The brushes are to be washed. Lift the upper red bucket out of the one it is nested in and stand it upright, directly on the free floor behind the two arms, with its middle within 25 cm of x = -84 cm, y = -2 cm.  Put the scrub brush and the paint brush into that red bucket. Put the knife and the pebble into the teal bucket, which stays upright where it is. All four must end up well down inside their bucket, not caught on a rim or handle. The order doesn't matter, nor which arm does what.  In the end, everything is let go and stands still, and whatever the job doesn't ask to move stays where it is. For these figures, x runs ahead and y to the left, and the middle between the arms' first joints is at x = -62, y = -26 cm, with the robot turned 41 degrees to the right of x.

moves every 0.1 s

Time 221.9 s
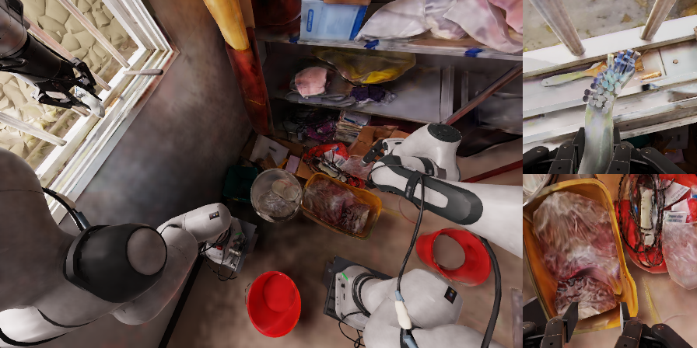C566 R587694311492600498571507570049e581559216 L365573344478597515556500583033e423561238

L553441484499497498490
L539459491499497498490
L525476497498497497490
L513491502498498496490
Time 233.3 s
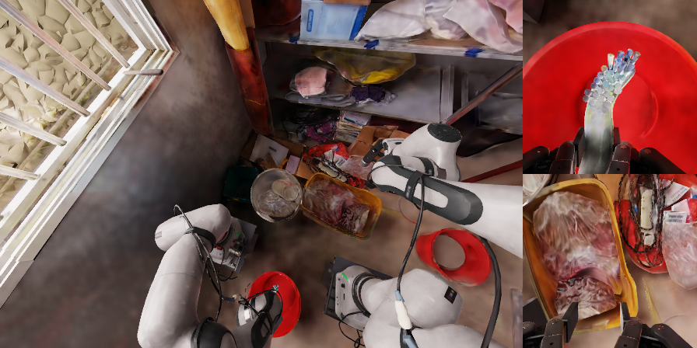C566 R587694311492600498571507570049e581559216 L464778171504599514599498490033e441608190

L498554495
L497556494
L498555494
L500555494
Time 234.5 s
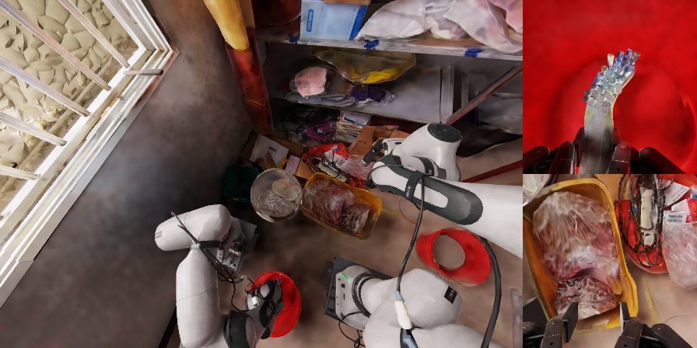C566 R587694311492600498571507570049e581559216 L465821171505599514599497486033e441650185

L498542494498497502525
L498527494498497502525
L498514494498496502525e503514504
L498506495499496502517e503506503
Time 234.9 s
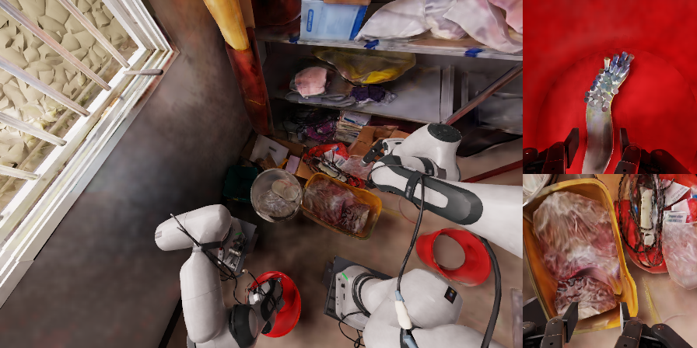C566 R587694311492600498571507570049e581559216 L466829171506599513599496487052e441659186

L496503496499497502509
L494502498
L494502500
L496502501
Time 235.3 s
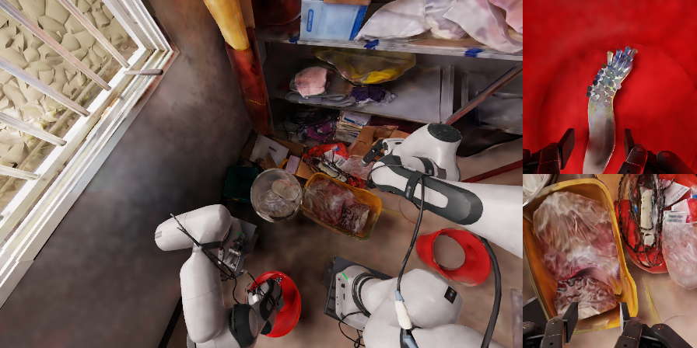C566 R587694311492600498571507570049e581559216 L465829169505599512599497488057e441659186

L499502502
hold
hold
hold
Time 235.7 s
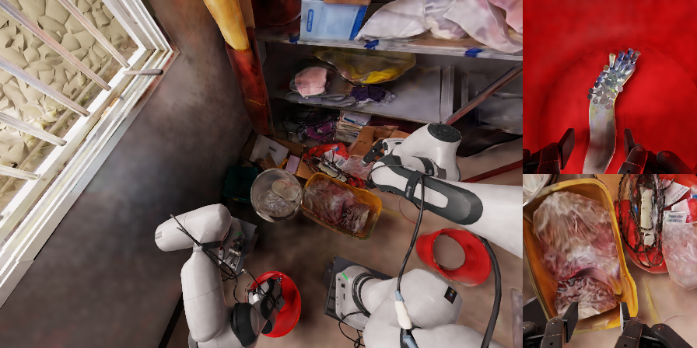C566 R587694311492600498571507570049e581559216 L465830170504599512599498490057e442659187

L499482499
L499465499
L499441500
L499420503
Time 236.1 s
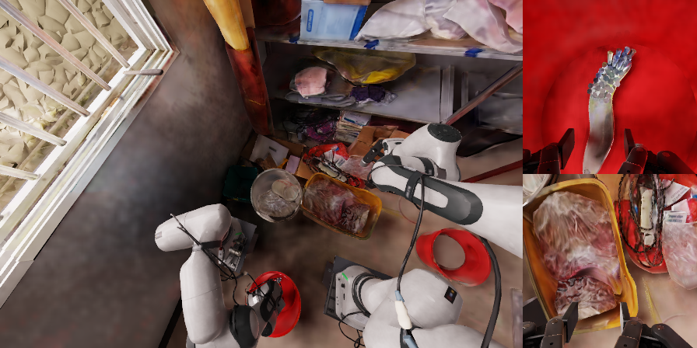C566 R587694311492600498571507570049e581559216 L465827169504599512599498490057e442656186

L498429505
L497422511
L497417516
L498410521
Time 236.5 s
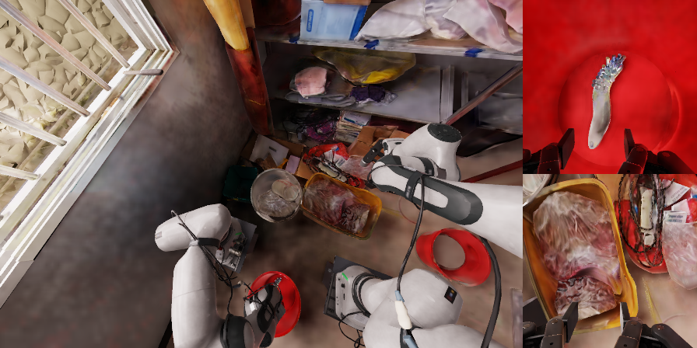C566 R587694311492600498571507570049e581559216 L466807167503599512599498490057e443636185

L498427519
L500422521
L500420526
L501412531502499500500
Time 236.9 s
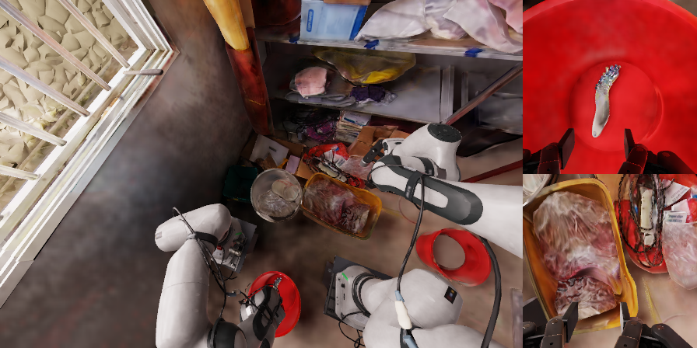C566 R587694311492600498571507570049e581559216 L466791169503599511599498489057e443620187

L500429528
L499427535502497501500
L498425541502496502500
L499421550503495502500
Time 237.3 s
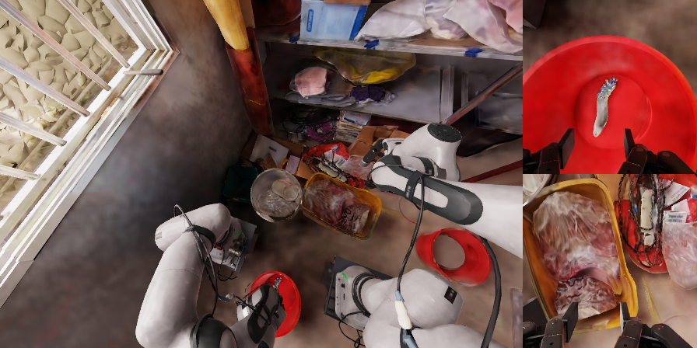C566 R587694311492600498571507570049e581559216 L468771177502599513600499492057e442601194

L498436542502496502500
L497433544502495502500
L496433549502494503500
L497428556503493503500
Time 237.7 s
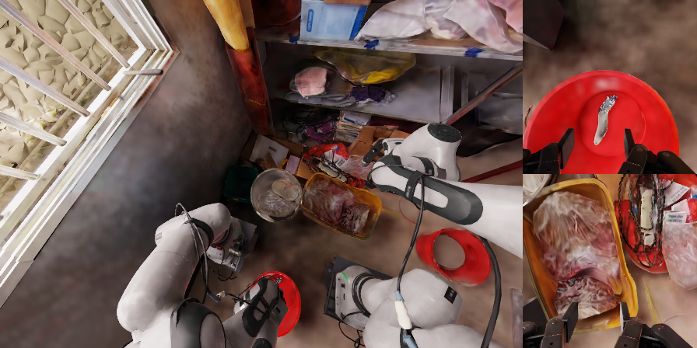C566 R587694311492600498571507570049e581559216 L470755188499599516600501497057e440586204

L496442545502495502500
L494440547502494502500
L492439550502494502500
L492434556503493503489
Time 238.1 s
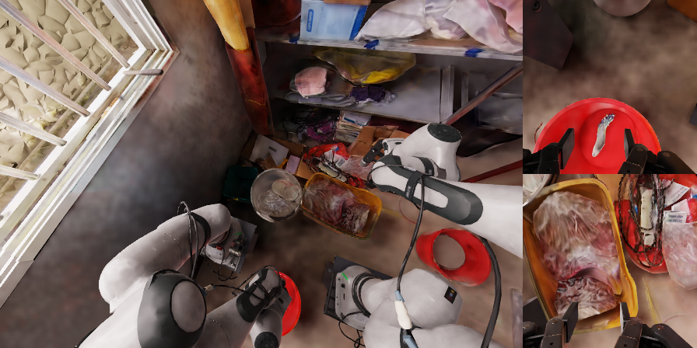C566 R587694311492600498571507570049e581559216 L473741201497598520600503503056e437573219

L490430559502491503489
L485445542500492503491
L481446540499491503500
L480446541499491503500
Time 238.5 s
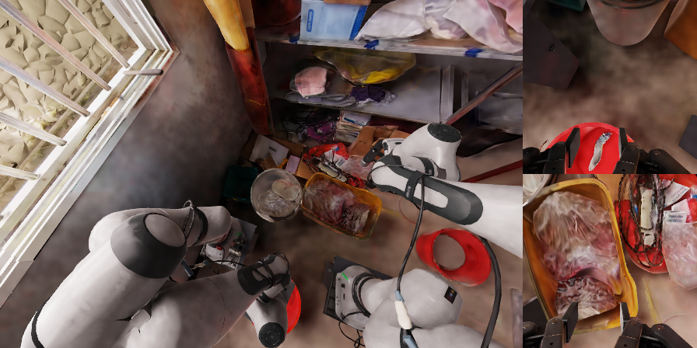C566 R587694311492600498571507570049e581559216 L476725216493597524599504509046e433562241

L483441548501490503500
L486436550499489503500e456491630
L488434550498488503500e441502625
L490433551498489501500
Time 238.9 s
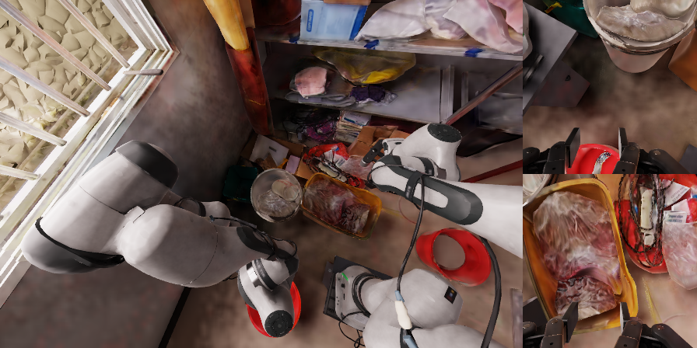C566 R587694311492600498571507570049e581559216 L476708232485595528598509520046e426558270

L492434553499490500500
L492436552500492499500
L493439552501492499500e422529562
L496440552502493498500e426529544
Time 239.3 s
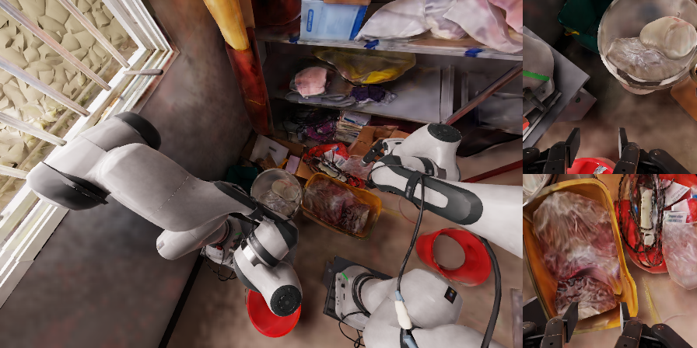C566 R587694311492600498571507570049e581559216 L475689249479594528594512531046e407563291

L500440553503493498500
L503440554504493498500
L504441554505493498500
L506441555506493498500
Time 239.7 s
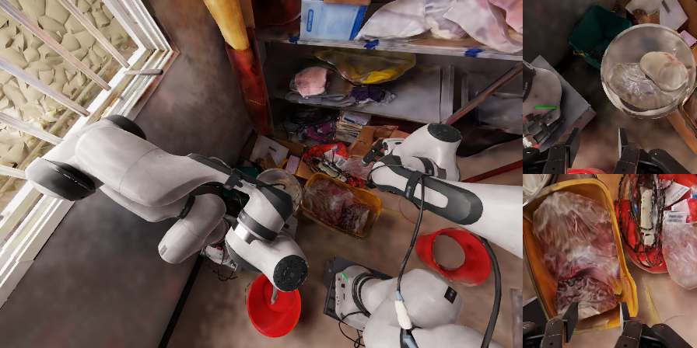C566 R587694311492600498571507570049e581559216 L475671265475592530591512539046e392569297

L505459539505496498500
L504477523503498498500e486506500
L502493510503500498500e493502499
L501500504503501498500
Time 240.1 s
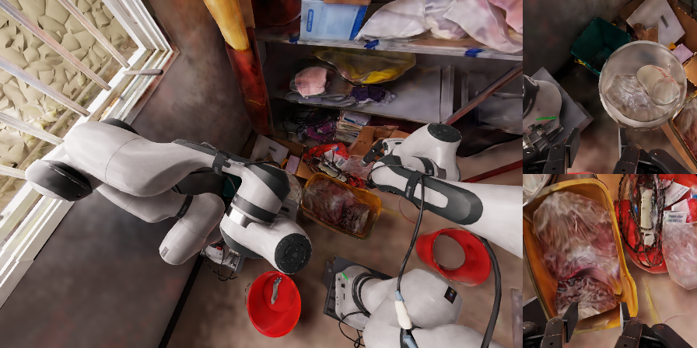C566 R587694311492600498571507570049e581559216 L476663273475592530590511542046e386572297

L501502502503501499500
L501502502503501499500
L501503503
L500503502
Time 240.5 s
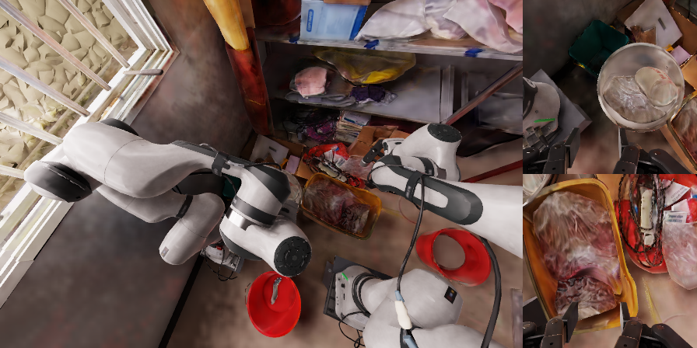C566 R587694311492600498571507570049e581559216 L476663273476592532590510542046e386571297

L500502501
hold
hold
hold
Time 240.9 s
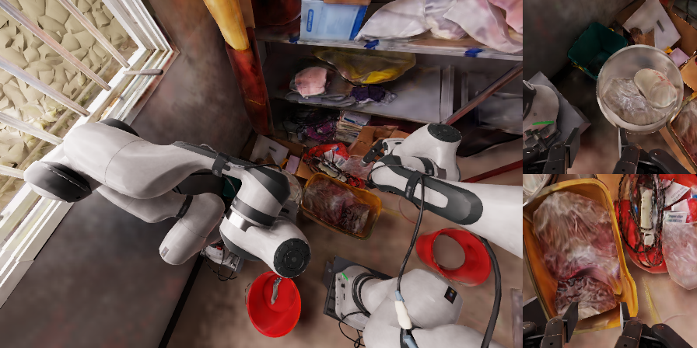C566 R587694311492600498571507570049e581559216 L476663274476591533591509541046e386571297

L501501498
L501501498
L501501498
hold
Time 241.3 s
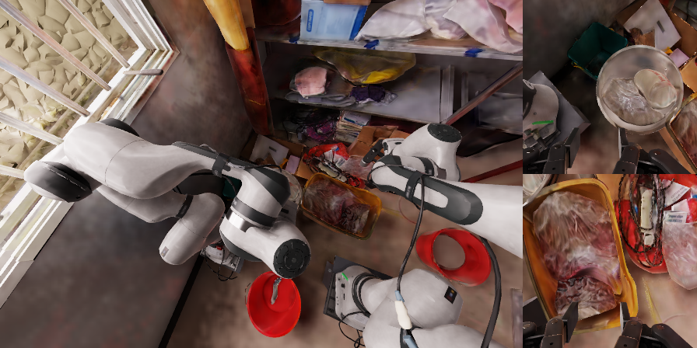C566 R587694311492600498571507570049e581559216 L476663273476591533590509542046e387571297

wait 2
L501499501e498501500
L504495504499498499500e497500497
L507489510499496499500e496498492
L511481519499494499500e495495485
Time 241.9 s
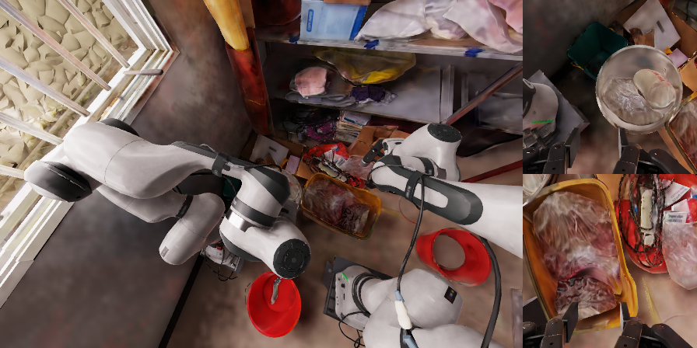C566 R587694311492600498571507570049e581559216 L477662274476592532590508543046e386571296

L516471529499491499500e494492477
L518462538499490499500e495488468
L518454547500489500500e499484460
L516448553500488502500e504481454
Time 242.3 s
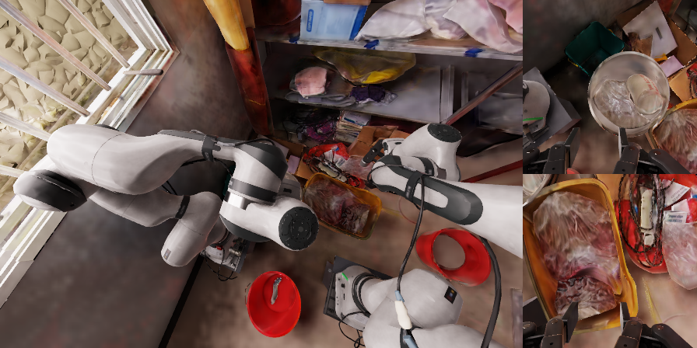C566 R587694311492600498571507570049e581559216 L482653284478593529585504553046e383570290

L514443558500486503500e511478450
L511439561499485503500e519476447
L508435563499484503500e526475446
L504432566498484504500e533475447
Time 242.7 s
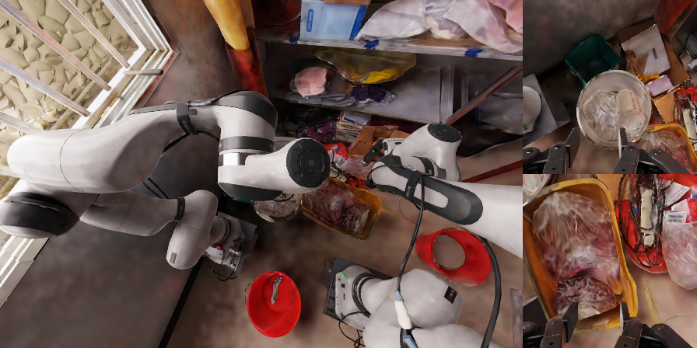C566 R587694311492600498571507570049e581559216 L485636303476593527576501565046e383566278

L499431569497484504500e541476451
L495430571496484503500e548477456
L490430572496485503500e554479462
L484431573495485502500e559481470
